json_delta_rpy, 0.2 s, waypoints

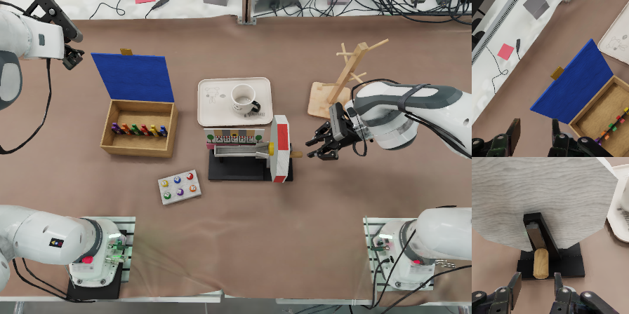R 297 -217 135, -12 67 -73, 98 -2 -17, 40. L 475 471 439, 58 -1 -81, -65 -62 -45, 38. Camera -43 27 1046, 32 1 -95, 0 -100 -1

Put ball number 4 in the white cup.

{"right": {"position": {"x": 0.6, "y": 1.3, "z": -0.5}, "rotation": {"roll": -0.6, "pitch": -0.4, "yaw": 0.1}}, "left": {"position": {"x": -1.9, "y": -10.6, "z": -15.6}, "rotation": {"roll": 4.5, "pitch": 0.7, "yaw": -8.6}}}
